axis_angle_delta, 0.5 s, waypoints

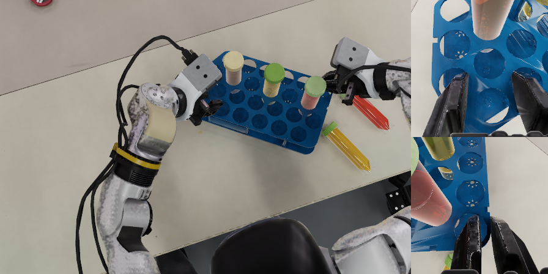R 294 -260 115, 43 55 -72, 74 -67 -8, 10. L 348 -60 108, 13 -65 -75, -96 -28 8, 40. Camera 86 55 963, 22 -9 -97, -37 -93 0

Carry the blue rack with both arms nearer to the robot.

right position: -6.7 7.1 -1.0; rotation: 0.23 -0.96 -0.15 3.5; gripper: 0.0
left position: -6.4 7.1 -0.5; rotation: -0.07 -0.93 -0.35 3.0; gripper: 0.0
